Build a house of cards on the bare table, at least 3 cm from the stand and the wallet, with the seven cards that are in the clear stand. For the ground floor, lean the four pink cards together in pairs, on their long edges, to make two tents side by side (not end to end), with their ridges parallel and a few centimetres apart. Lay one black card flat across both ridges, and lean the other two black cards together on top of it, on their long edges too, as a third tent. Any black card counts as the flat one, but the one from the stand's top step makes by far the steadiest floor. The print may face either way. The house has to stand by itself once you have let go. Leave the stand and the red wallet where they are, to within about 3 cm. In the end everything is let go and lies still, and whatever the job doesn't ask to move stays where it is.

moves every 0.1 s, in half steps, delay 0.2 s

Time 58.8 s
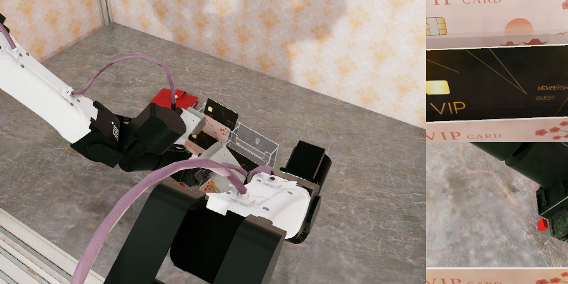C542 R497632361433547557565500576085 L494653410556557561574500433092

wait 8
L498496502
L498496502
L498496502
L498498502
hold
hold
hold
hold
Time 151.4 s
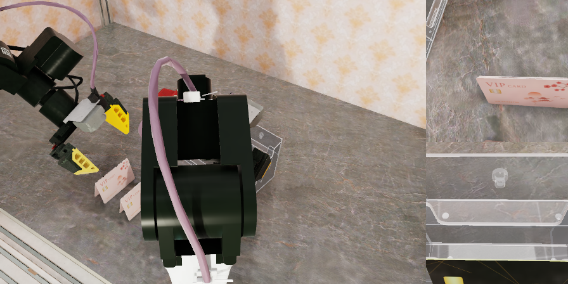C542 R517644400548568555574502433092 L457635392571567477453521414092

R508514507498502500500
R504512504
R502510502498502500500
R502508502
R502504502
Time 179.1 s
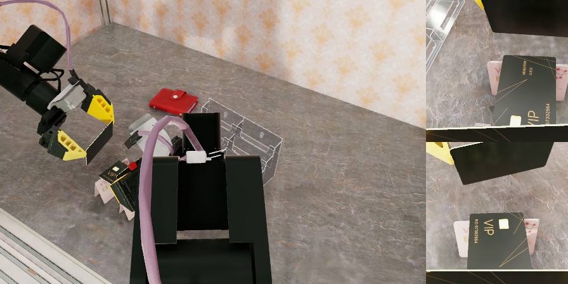C542 R469635381432547557563498577085 L450635399579552466456510411085

R495498514 L521476484497512492500
R495500514 L521470490497510490500
R495500514 L519466493499508490500
R497498514 L519462493499508488500
R499496510 L519460493499508488500
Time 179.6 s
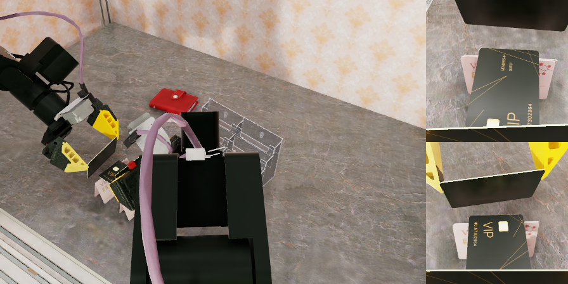C542 R468635382432547557563498577085 L450639395574554461451503413085

R499494508 L519462493499508488500
R500496504 L517462493499508488500
L513470493499506490500
L504482494498504494500
L500490494
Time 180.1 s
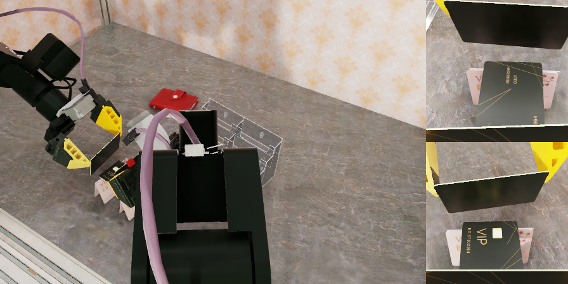C542 R468635383433546558564496577085 L452636395575552459450505414085

L500492498
L500494500
L500494500
L500496500
hold
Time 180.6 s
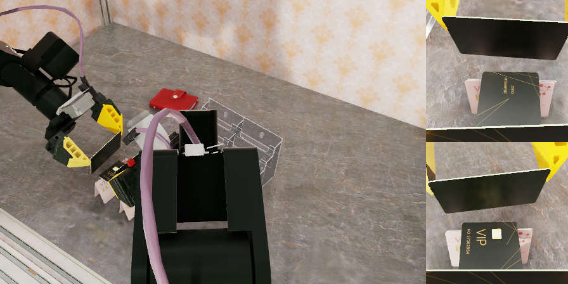C542 R468635383433545558564496577085 L453635395576550457448505414085

hold
hold
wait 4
R489500509 L512500495502504500500
R478498518496498498500 L523498488502508498500
R478498518 L525498490502508498500
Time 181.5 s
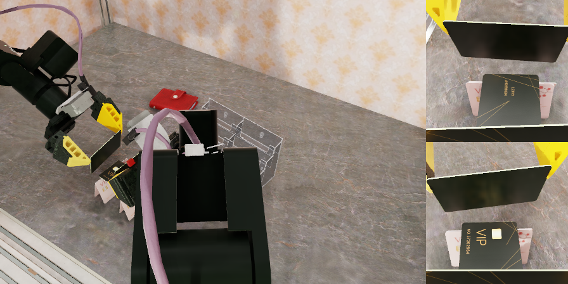C542 R468635384433546558564496577085 L453634394576550458448506415085

R481500517496498498500 L523506494500506500500
R485508509496498498500 L520514496498506504500
R487512507494498498500 L518518497498506504500
R488514503494498500500 L518518497498504504500
R490512503 L514518497498504506500
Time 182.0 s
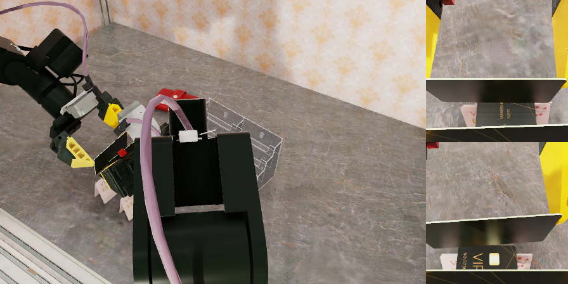C542 R464633388431545557562495579085 L457632391574549454443508418085

R494516500494500500500 L510522499498502506500
R496516500494500500500 L508526501495500508500
R498516498494500500500 L500532502495500508500
R500516496494500500500 L498534500495500510500
R500512494 L498530502495500508500
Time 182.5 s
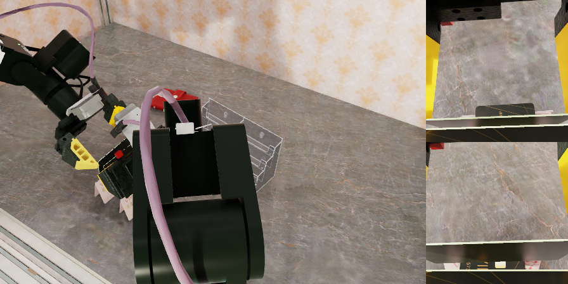C542 R462636388431547554560497580085 L459633390572549451441507420085

R500508496 L498526502495498508500
R500508496 L498526502496498506500
R500508496 L498524500496500506500
R500508496 L500524500498500506500
R500506494 L500524502498500506500
R500506496 L498520502
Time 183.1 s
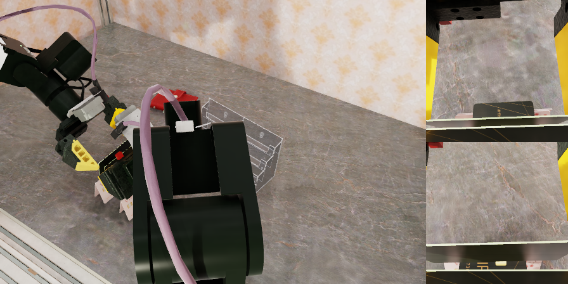C542 R462637388431548554560498580085 L459634390572550451441506420085

R500506496 L500516502
R500506496 L500516500
R500506496 L498514502
R500504496 L500510502
R500504496 L500506502
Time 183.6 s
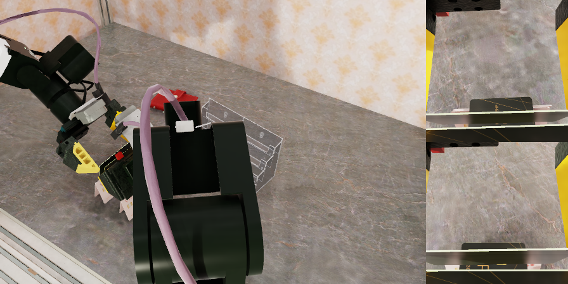C542 R462637388431548554560498580085 L459636390571550450441503420085

R500504498 L500504502
hold
hold
R498506498498500498500 L500506500500498502500
R496510498 L502510500
R496510500 L502512500498500504500
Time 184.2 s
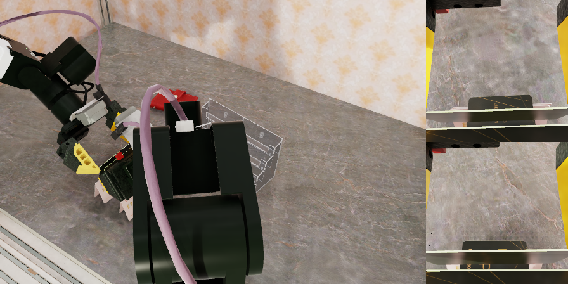C542 R462637388431548553560499580085 L459637390570550450441503420085

R496508502498500498500 L502512498
R498504502 L500508496
hold
hold
hold
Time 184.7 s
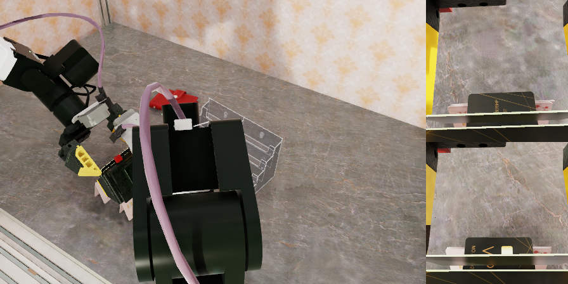C542 R461639387431550552560500580085 L459638390570551449440502420085

hold
R500496504
R500496502
R500496502
R500496504
R500496502
R500496502
R500496502
R500496502
R500496502
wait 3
R500502500 L500502500
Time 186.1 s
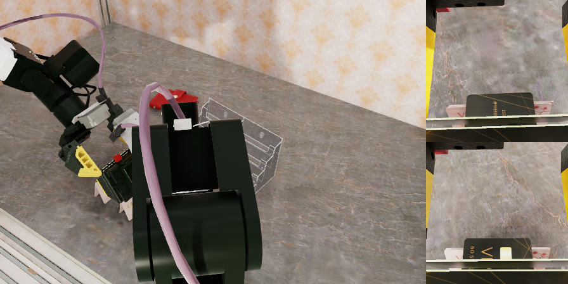C542 R461639388431550553560499580085 L459638390569551449440502420085

R500506500498500500500 L500504500500500502500
R500506500 L500504500
R500506500 L500504500
R500506500
R500506498
R500506500
R500506498
R500506498
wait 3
R500502500
R500500500 L500504500
hold
hold
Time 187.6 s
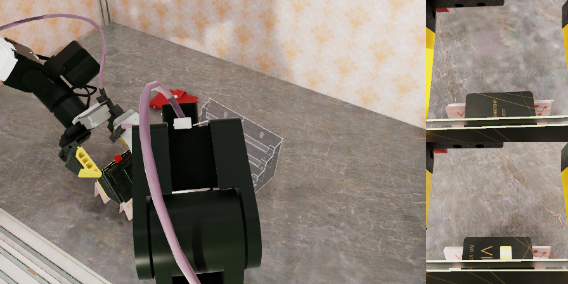C542 R461639388431550552560500580085 L459639390569552449440501420085

hold
hold
R500498500502500500509 L500500500500500500514
R500498500502500500509 L500500500500500500508
R500498500500500500506 L500500500500500500505
hold
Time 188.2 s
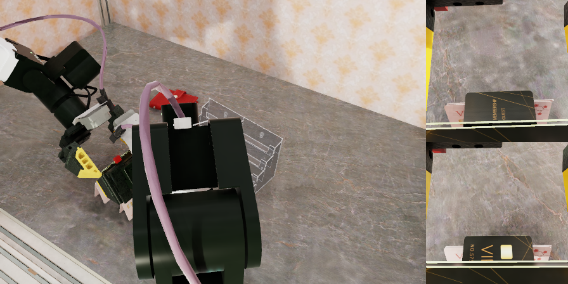C542 R461640388431551552560500580090 L459639390569552449440501420089

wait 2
R500472500508500501500 L500478500504500494500
R500448500516500501500 L502456500509500487500
R506442498516502501500 L498450504511498485500
R512440497518504501500 L493446510511496483500
R519458485512504501500 L479456510509494487500
R526476472504504500500 L465470507507494492500
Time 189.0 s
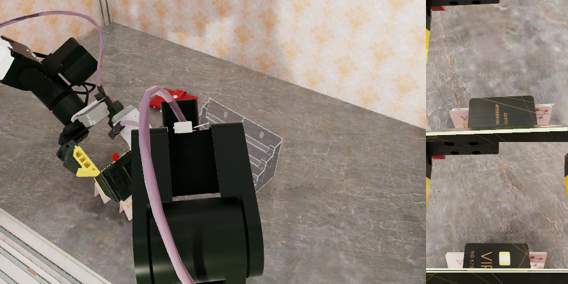C542 R461635388431548554561497580092 L459636390571551451441505420092

R534486452 L447470510502496494500
R543490437496498498500 L433466509
R551480432496494500500 L425472516496504502500
R554468430498488500500 L418478518487510509500
R557488444490490501500 L439480533487512509500
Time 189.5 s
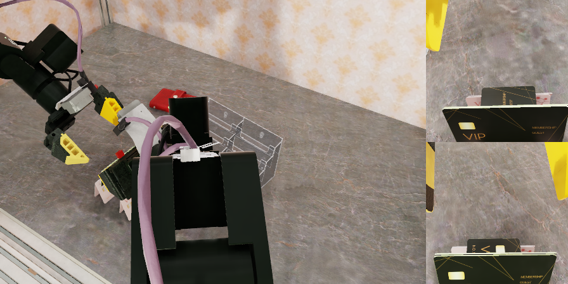C542 R467629383433547558563495577092 L453631394574551456445509417092

R553512458484492501500 L456484545485512507500
R530516472486490501500 L470490520488512503500
R510508481492490503500 L478488496490510499500
R495504484498488504500 L485484481492508495500
R495500488500490504500 L493480485492504495500
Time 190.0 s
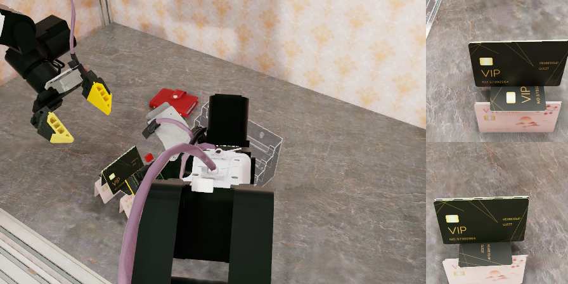C542 R478628378435551556564498577092 L444630404569554453443502418092

R497498490502492504500 L497480490494502494500
R497496492502494504500 L499480492494502494500
R498496494502494504500 L498484494496500494500
R498498496 L500486498
L500490500
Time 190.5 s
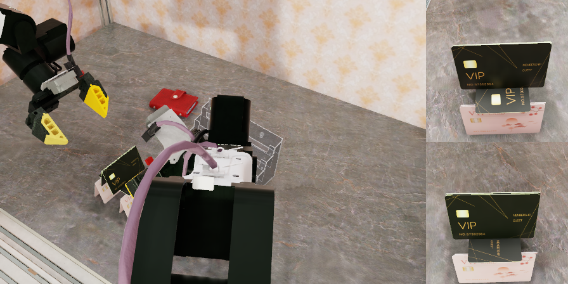C542 R478628376432551553561500579092 L443629402568553450440501420092

L498492500
L498494502
L500496502
hold
hold
